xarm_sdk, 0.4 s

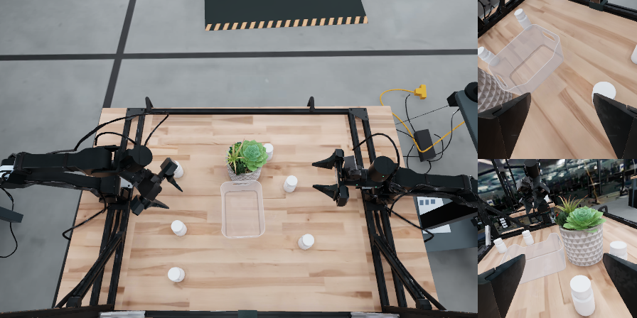R 25 -219 171, 10 99 -10, 97 -12 -23, 80. L -49 229 171, -31 -67 -67, -72 63 -29, 63. Camera -317 17 1045, 42 1 -91, 0 -100 -1
right.set_servo_cartesian([24.8, -219.4, 171.4, -113.8, -75.5, 17.4])
right.set_gripper_position(850)
left.set_servo_cartesian([-49.1, 229.2, 170.8, -156.3, -42.9, -147.7])
left.set_gripper_position(669)

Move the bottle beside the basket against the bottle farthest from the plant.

right.set_servo_cartesian([24.9, -219.4, 171.2, -114.0, -75.5, 17.5])
left.set_servo_cartesian([-92.2, 231.3, 141.0, -165.5, -13.7, -162.3])
left.set_gripper_position(659)
